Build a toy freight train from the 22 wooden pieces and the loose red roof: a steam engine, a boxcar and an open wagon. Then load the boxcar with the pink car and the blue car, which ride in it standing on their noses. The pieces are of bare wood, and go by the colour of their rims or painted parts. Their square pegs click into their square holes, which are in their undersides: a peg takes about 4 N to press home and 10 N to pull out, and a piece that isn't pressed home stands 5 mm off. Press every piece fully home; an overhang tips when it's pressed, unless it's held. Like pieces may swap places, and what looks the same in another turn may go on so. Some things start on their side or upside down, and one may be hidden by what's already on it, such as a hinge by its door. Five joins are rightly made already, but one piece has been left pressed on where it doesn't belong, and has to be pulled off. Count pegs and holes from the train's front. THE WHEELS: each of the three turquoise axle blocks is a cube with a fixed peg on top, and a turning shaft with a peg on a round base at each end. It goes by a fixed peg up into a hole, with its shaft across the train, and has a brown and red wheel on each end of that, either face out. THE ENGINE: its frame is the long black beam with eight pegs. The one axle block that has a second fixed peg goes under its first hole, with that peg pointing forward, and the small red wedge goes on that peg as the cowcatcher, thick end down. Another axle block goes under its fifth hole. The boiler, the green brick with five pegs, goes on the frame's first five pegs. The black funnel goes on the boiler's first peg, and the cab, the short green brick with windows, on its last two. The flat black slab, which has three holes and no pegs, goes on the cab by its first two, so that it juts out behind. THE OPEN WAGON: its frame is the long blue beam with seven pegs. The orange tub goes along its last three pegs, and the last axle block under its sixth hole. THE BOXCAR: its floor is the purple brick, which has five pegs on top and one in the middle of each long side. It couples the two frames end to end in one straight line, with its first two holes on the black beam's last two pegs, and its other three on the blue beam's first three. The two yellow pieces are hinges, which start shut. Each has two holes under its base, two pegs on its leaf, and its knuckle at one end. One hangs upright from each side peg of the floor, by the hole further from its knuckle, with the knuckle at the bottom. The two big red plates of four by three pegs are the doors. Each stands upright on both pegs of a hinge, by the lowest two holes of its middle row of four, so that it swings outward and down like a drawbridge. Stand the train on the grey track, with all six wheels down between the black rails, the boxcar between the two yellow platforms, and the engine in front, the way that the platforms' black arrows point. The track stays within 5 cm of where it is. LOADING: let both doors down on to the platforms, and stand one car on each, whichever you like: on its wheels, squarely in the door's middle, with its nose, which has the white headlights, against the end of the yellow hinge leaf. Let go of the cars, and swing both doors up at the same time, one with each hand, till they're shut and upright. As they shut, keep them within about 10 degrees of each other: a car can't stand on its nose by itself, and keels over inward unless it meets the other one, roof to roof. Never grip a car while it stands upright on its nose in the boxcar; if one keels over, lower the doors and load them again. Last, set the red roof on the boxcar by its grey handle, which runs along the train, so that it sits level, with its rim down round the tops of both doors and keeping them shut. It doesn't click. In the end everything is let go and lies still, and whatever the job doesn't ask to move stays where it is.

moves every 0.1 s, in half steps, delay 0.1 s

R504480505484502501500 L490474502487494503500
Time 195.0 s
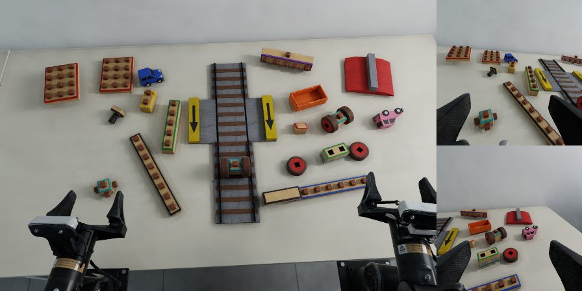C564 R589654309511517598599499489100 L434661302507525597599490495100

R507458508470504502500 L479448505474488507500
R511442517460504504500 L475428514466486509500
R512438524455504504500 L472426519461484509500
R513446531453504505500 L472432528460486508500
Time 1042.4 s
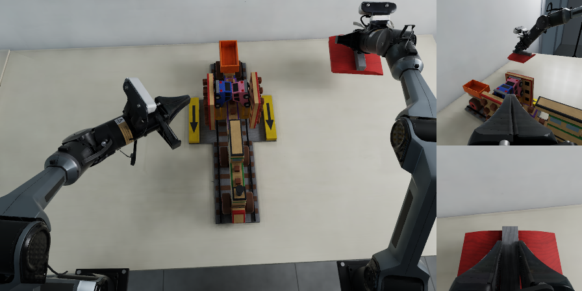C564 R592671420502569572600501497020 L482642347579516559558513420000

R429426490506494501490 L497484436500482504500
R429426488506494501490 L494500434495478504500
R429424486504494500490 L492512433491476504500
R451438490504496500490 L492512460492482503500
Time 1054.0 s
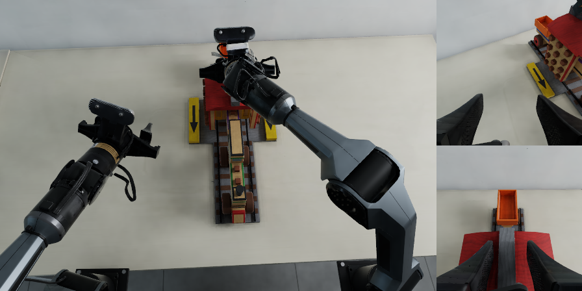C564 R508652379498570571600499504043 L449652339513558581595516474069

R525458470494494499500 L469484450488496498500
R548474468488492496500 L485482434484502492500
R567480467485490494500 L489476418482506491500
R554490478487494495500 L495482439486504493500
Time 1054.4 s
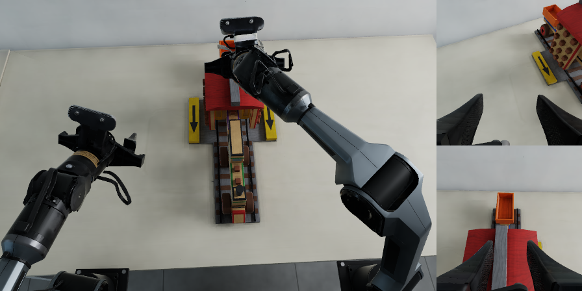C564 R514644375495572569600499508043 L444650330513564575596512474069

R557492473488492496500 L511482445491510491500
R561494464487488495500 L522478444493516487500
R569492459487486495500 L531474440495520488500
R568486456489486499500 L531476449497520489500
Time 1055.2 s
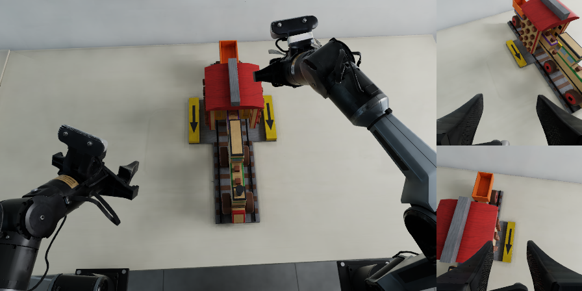C564 R538639362489580558598498521043 L451644314530568567591501458069

R554494440494482503500 L505492496
R551496436495482504500 L501494498
R548498433497482505500 L501494498
R544500433499482506500 L501494498
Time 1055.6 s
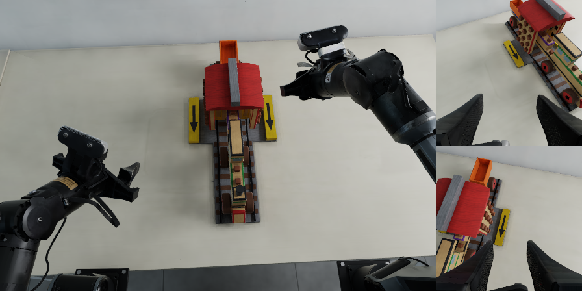C564 R547638353484582555596500528043 L451644314531568567591500458069

R538502430502482505500 L501494498
R535506428503482506500 L501494498
R533506427505482507500 L501494498
R527510426509482509500 L501494498
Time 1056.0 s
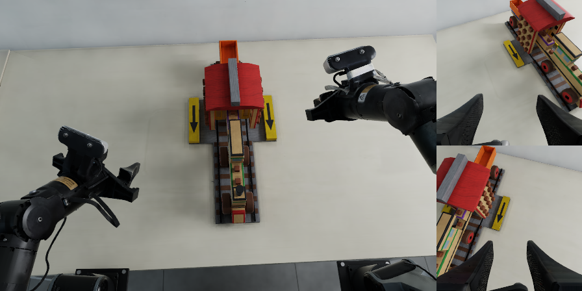C564 R556638339477580555593502537043 L451644314531568567591500458069

R522512422511482510500 L501494498
R518514426512482508500 L501494498
R510510451508486506500 L501494498
R503510459511488506500 L501496498
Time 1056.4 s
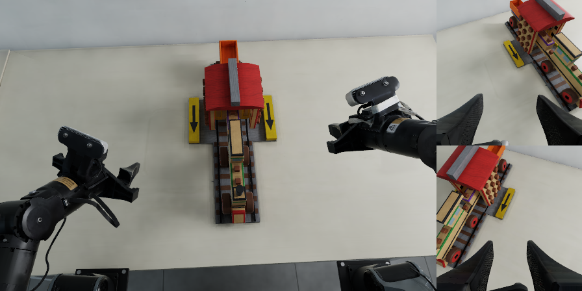C564 R560640329470577557590502544043 L451644314531567567591501458069

R501512460511490506500
R501514460511492506500
R500512466509492505500
R499508477509494505500
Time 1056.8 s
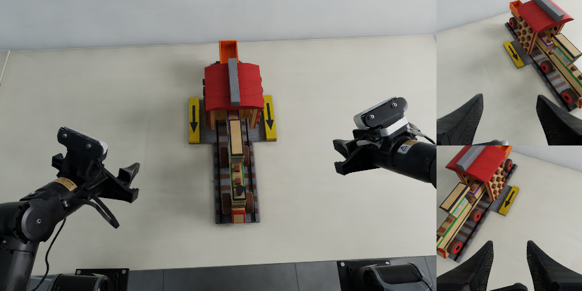C564 R561642322466573559588501548043 L451643314531567568591501458069

R497508480507494504500
R495508484507496504500
R495508484506496505500
R497508485506496505500
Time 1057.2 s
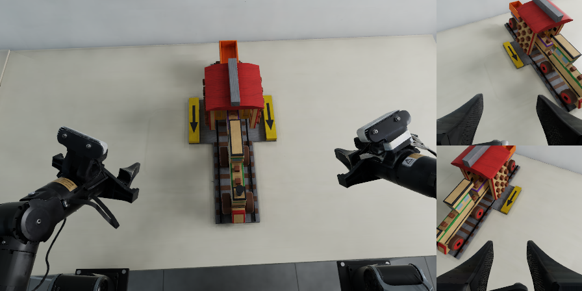C564 R561643319465571561586500550043 L451643314531567568591500458069

R497508485507496504500
R494506486505496503500
R493504492
R495502497
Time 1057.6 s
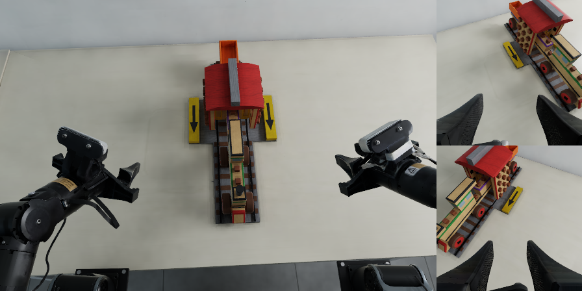C564 R561644317463569562586499552043 L451643314531567568591500458069

R496502500
R496502500
R496502500
R496502500
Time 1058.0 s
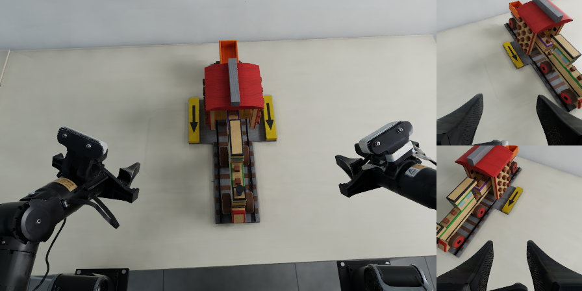C564 R561644317463569562586499552043 L451643314531567568591500458069

R494502499
R494502499
R494502499
R494502499
R494502499
R494502499
R496502500
R496500500
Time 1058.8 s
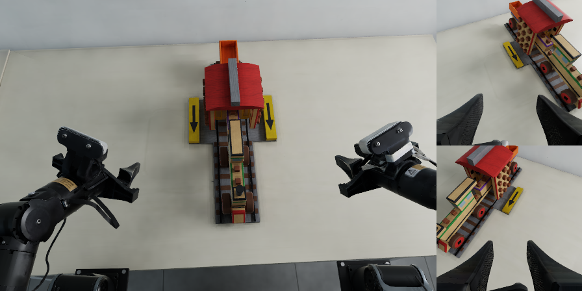C564 R561644317463569562586500552043 L451643314531567568591500458069

hold
hold
hold
hold
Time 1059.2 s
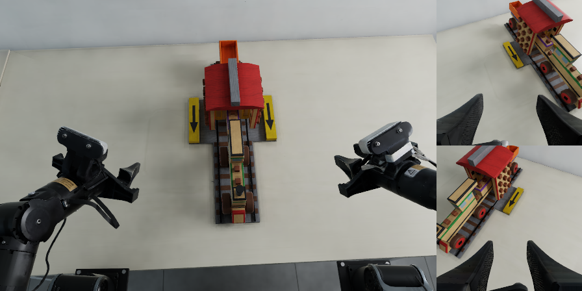C564 R561644317462568563586500552043 L451643314531567568591500458069

hold
hold
hold
hold
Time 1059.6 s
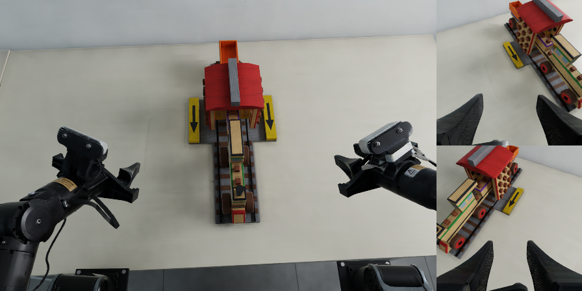C564 R561644317462568563586500552043 L451643314531567568591500458069

hold
hold
hold
hold
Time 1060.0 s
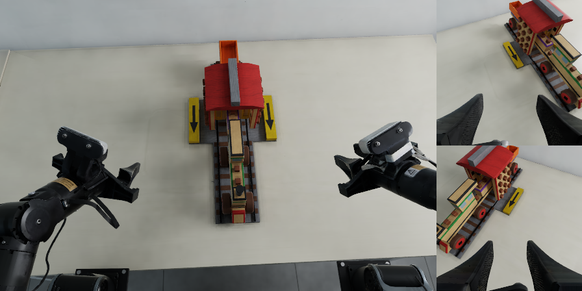C564 R561644317462568563586500552043 L451643314531567568591500458069

hold
hold
hold
hold
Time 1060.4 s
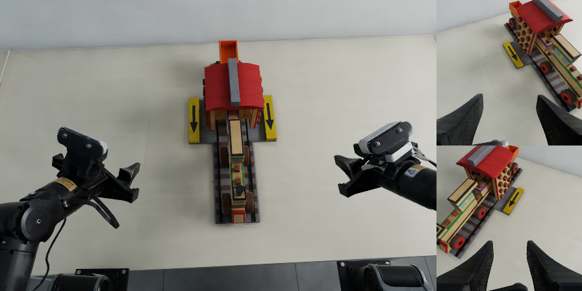C564 R561644317462568563586500552043 L451643314531567568591500458069

done
